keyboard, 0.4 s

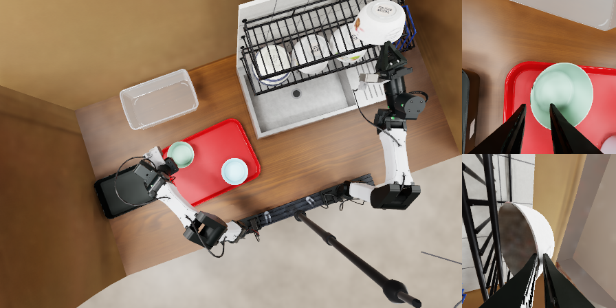R 455 813 359, -37 -38 85, 6 -92 -39, 10. L -277 1214 27, -1 90 44, 87 -21 45, 31. Camera 1306, -1 100 5, 100 1 0

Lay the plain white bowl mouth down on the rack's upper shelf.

R> a1 f3 w1 x3
